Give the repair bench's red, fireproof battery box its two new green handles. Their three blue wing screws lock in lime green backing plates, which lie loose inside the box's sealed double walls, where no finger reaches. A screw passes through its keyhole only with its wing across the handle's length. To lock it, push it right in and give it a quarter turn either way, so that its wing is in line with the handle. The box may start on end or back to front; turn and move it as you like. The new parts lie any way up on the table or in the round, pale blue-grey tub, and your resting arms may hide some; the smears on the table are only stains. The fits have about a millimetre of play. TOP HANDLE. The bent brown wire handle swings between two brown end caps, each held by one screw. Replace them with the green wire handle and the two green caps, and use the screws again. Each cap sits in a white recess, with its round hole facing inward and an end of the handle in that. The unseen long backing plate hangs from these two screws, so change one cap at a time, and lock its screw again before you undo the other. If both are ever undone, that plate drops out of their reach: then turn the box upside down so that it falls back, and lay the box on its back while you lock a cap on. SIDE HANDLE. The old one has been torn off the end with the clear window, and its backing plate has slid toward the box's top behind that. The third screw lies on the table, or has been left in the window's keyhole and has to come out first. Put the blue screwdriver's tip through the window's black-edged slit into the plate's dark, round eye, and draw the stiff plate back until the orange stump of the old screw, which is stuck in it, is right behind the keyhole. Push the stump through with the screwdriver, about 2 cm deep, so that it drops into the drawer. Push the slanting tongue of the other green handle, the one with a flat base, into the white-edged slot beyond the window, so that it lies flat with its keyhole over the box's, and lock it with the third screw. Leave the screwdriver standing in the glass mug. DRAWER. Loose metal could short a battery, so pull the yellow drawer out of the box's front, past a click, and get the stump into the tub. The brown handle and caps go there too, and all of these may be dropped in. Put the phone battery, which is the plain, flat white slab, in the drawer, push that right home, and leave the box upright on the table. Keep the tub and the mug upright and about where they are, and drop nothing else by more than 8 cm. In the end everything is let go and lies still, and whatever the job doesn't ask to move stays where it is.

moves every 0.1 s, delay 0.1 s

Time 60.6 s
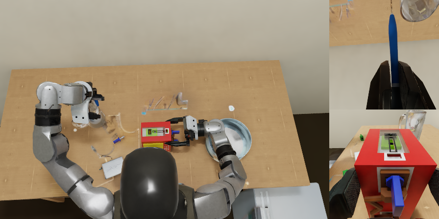C567 R504731322401513494494501600072e557710283 L442692348506588548400503508009e433664292

L468509507495489504492
L475505505496492504492
L484503501498495503492
L489501500499497503492
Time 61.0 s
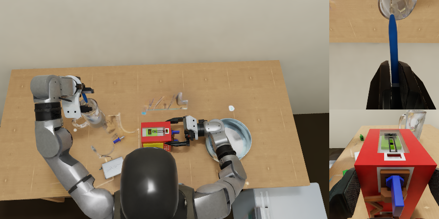C567 R504731322401513494494501600072e557710283 L434695350499590544400501498009e437660293

L496500499
L497500500
L498499500
L498499500
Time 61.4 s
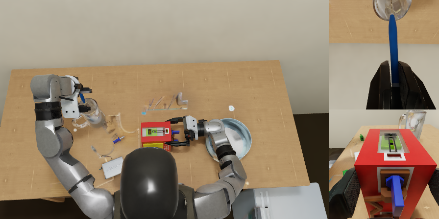C567 R504731322401513494494501600072e557710283 L433695349499590544400501497009e437660294

hold
hold
hold
hold
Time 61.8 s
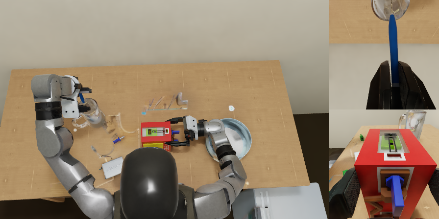C567 R504731322401513494494501600072e557710283 L433695349498590543400500497009e437660294

hold
L501509501
L501518503
L504529503
L505532503
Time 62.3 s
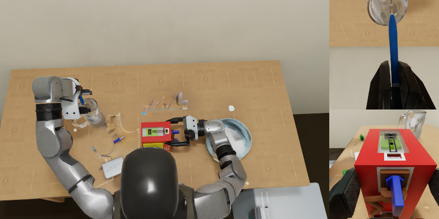C567 R504731322401513494494501600072e557710283 L432701350496591542400498496009e435664293

L506535502
L507534503503501498492
L506534503503501498492
L504533504503500498492e493515495
